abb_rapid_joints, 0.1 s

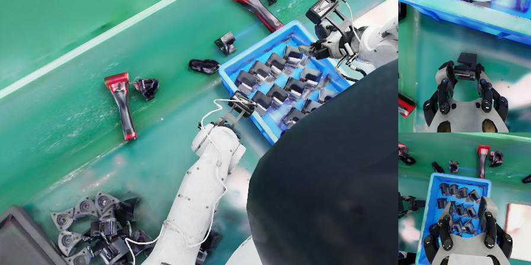R joints -124 61 59 -116 40 -12 -37, 408 -428 216, 70 13 -71, 17 -99 -1, 61. L joints 55 -98 -31 -68 79 -13 -59, 366 -155 41, 25 -38 -89, -93 -34 -12, 46. Camera 172 79 992, 24 -17 -95, -57 -82 0
T_ROB_R: MoveAbsJ [-123.7,61.2,58.9,-115.7,40.5,-11.9,-36.7], vmax, fine, tool0;
T_ROB_R: g_MoveTo 60.5;
T_ROB_L: MoveAbsJ [55.3,-98.5,-30.9,-67.8,79.4,-13.3,-59.0], vmax, fine, tool0;
T_ROB_L: g_MoveTo 45.7;

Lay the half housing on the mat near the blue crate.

T_ROB_R: g_MoveTo 61.2;
T_ROB_L: MoveAbsJ [54.8,-99.4,-30.6,-65.2,79.9,-13.1,-57.1], vmax, fine, tool0;
T_ROB_L: g_MoveTo 0.0;
